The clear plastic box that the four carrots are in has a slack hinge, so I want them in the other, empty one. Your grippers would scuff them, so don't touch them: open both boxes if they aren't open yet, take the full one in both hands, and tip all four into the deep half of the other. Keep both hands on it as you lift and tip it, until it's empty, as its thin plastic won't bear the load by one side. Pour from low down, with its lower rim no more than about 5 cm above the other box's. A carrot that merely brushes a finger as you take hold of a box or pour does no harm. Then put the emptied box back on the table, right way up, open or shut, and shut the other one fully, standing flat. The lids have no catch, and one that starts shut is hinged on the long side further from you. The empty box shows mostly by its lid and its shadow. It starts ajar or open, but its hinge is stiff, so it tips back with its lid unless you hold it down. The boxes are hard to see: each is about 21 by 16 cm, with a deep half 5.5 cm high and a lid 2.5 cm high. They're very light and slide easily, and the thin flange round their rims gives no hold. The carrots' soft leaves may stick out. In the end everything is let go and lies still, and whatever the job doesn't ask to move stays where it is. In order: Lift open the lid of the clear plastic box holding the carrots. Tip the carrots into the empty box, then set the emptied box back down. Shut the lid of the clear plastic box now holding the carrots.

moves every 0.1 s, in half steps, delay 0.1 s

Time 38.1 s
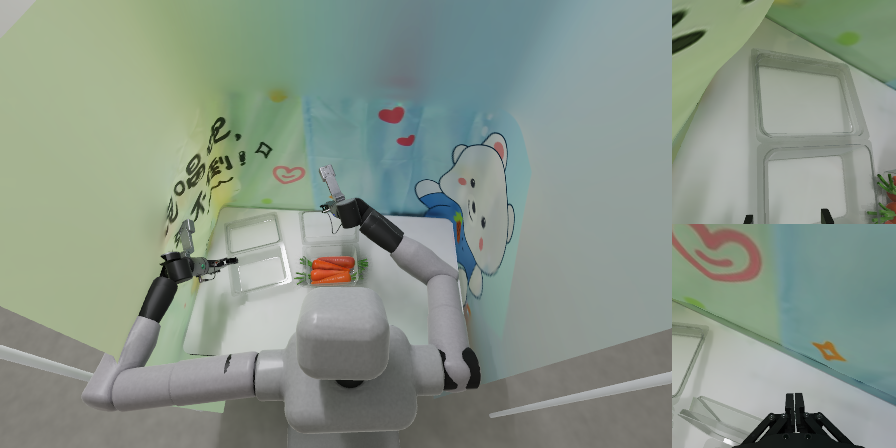C560 R490769424474576560592501539000e573736340 L403786371524588540590464525068e379710267

R504486440507496503500
R500486428508496504500
R503492429508496504500
R504502423508496504500
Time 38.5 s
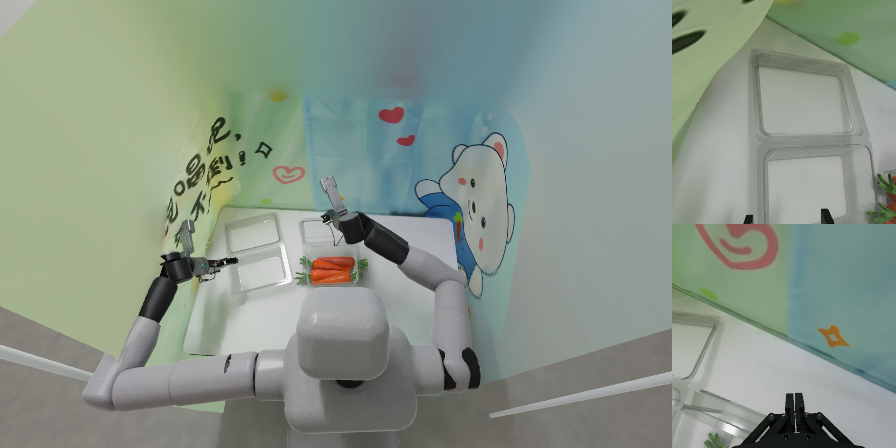C560 R491766412472571564592500540000e579740336 L403786371524588540590464525068e379710267

R502506424508496504500
R502516424507494503500
R502524424507494503500
R503526426505496504500
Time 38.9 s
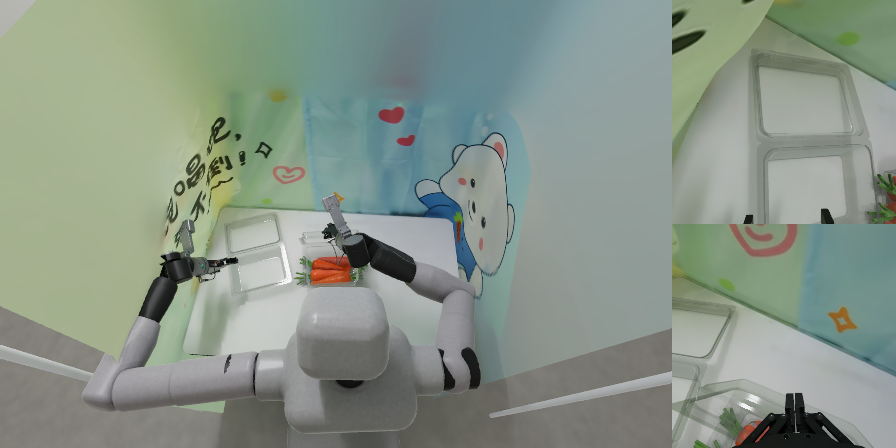C560 R492767398468566568591500542000e586745329 L403786371524588540590464525068e379710267

R502536427505496504500
R504542430508496504500
R503548429505494504500
R502554434505494504500
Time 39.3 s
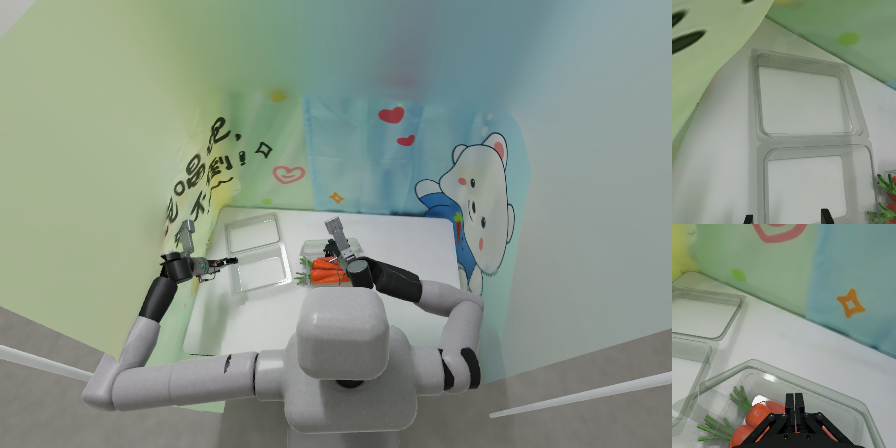C560 R493774385465561571590500544000e592750322 L403786371524588540590464525068e379710267

R501558440507496503500
R501564440504496502500e521526448
R500562448502494503500e518524450
R501560460501496502500
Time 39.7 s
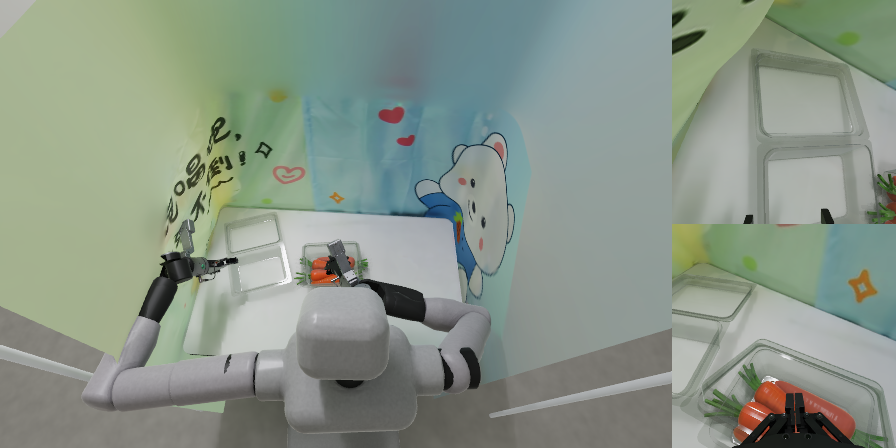C560 R493783376461555574588500547000e597753314 L403786371524588540590464525068e379710267

R503552470500498500500
R502542476501498502500
R502532482
R501530484
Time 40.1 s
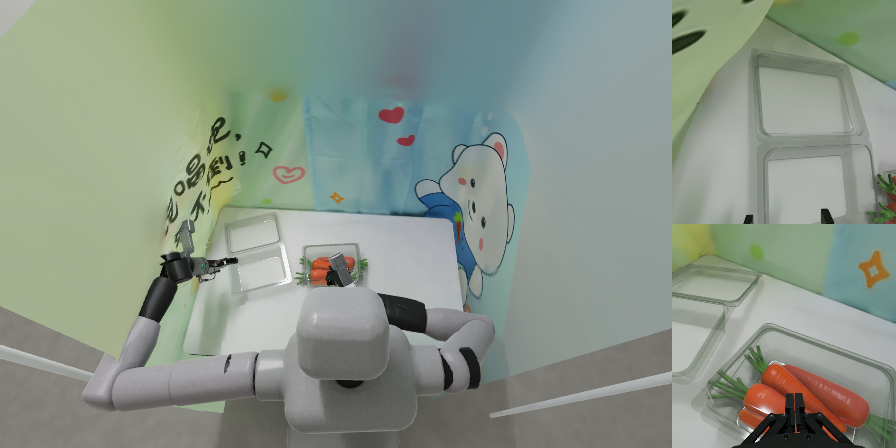C560 R493791372460553574588500547000e599755309 L403786371524588540590464525068e379710267

R500522490
R501518492
R500516493e499508486
R500516493e499508486
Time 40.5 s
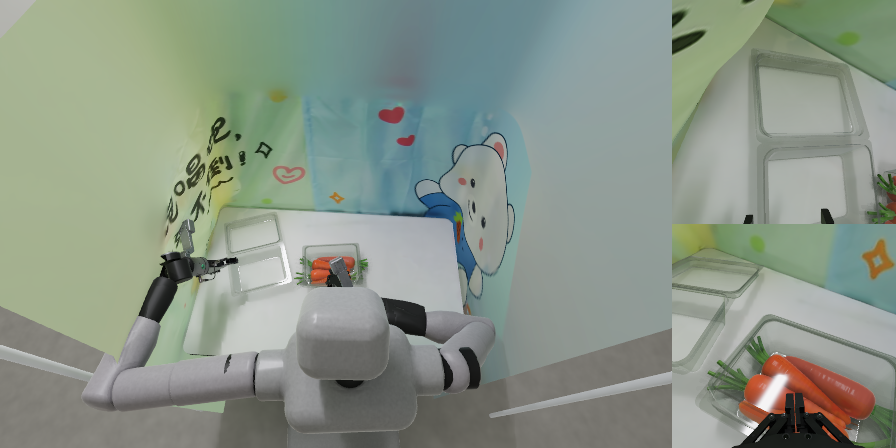C560 R493794370459553574588500548000e599756307 L403786371524588540590464525068e379710267

R500518493
R498514494
R498510494
R498506494
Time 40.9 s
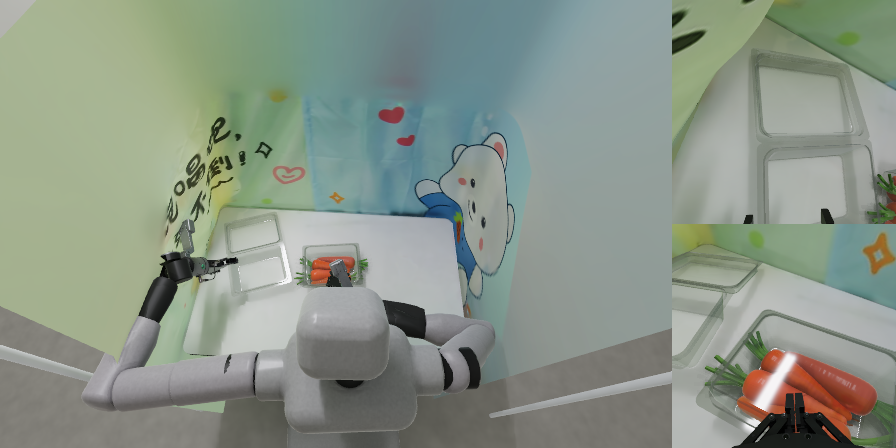C560 R493796370460553575588500547000e599757306 L403786371524588540590464525068e379710267

R498506494
R498504494
R498504494
R499504496
R498504497
R498504497
R500504497
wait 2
R499468498500500500520
R500432500500500500520
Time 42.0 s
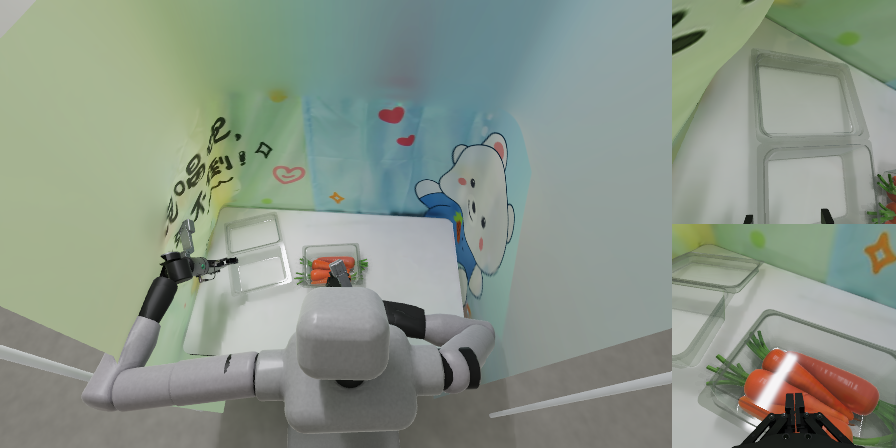C560 R493796368460555573588501548003e599756306 L403786371524588540590464525068e379710267

R500398507503500500540
R502382516507502503540
R499418513507502503540e490508497
R498458511505500504525e493512490
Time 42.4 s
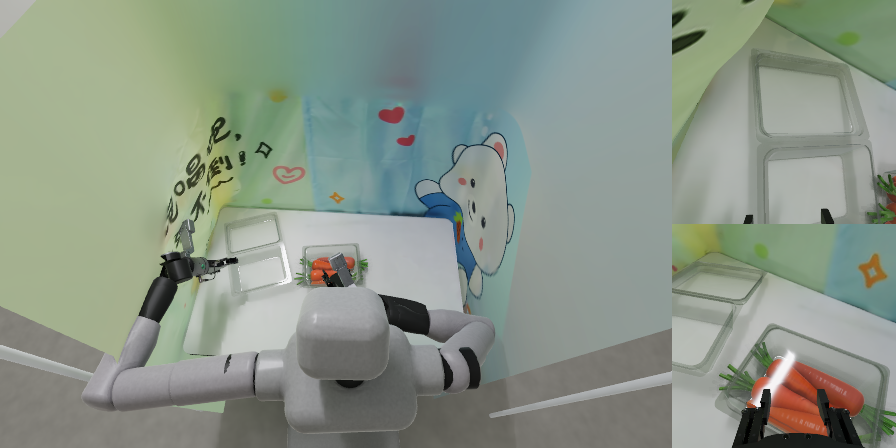C560 R493779369460555574588499548059e599756308 L403786371524588540590464525068e379710267

R499488506502502503512
R501488509
R501488509
R503490508
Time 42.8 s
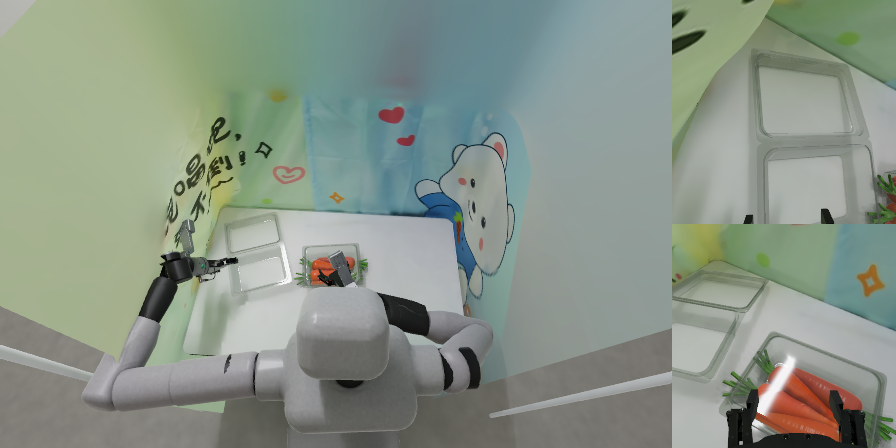C560 R493779368459554573588500548070e598757307 L403786371524588540590464525068e379710267

R502490506
R501494504
R500496503
hold
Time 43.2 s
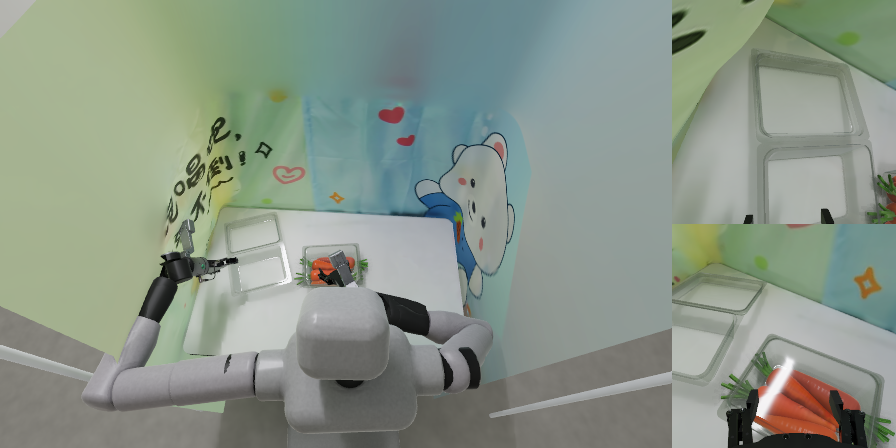C560 R493779369460554574588500548070e598757307 L403786371524588540590464525068e379710267

hold
hold
hold
hold
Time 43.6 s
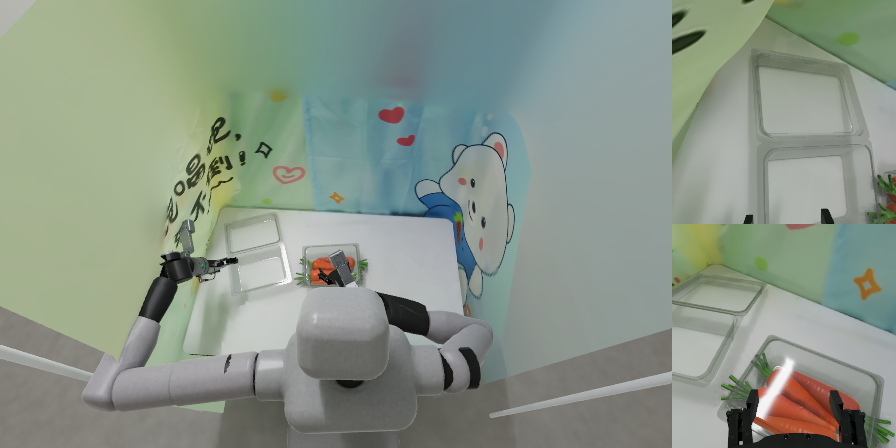C560 R493778369460553574588500548070e598757307 L403786371524588540590464525068e379710267

hold
hold
hold
hold
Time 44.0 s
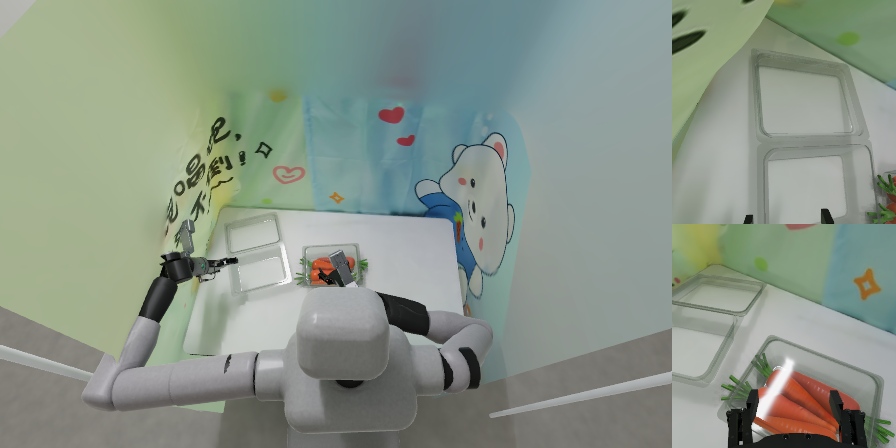C560 R493778369460553574588500548070e598757307 L403786371524588540590464525068e379710267

hold
hold
hold
hold
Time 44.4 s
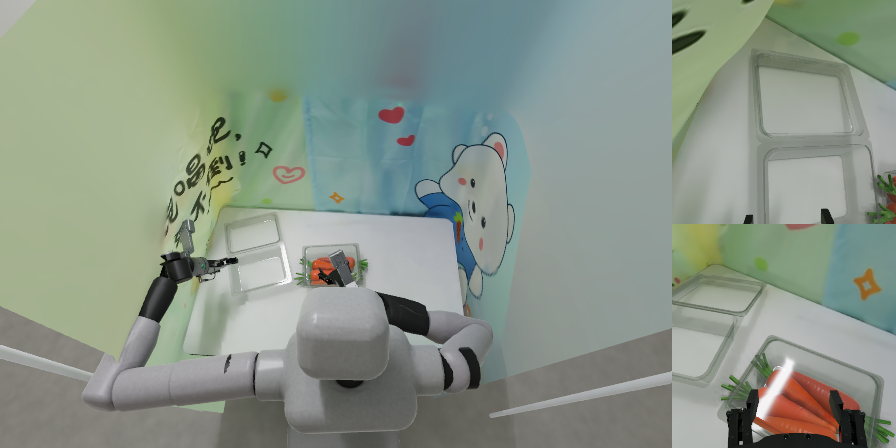C560 R493778369460553574588500548070e598757307 L403786371524588540590464525068e379710267

done
